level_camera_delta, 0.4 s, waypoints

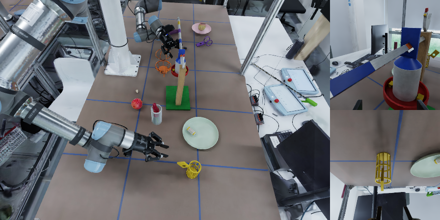R 16 761 297, 84 54 -7, 8 0 100, 40. L 99 739 965, 56 34 -76, -81 0 -59, 88. Camera 996, 1 82 57, 100 -2 0

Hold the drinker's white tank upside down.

R500500500500500500501 L508499413501500499501
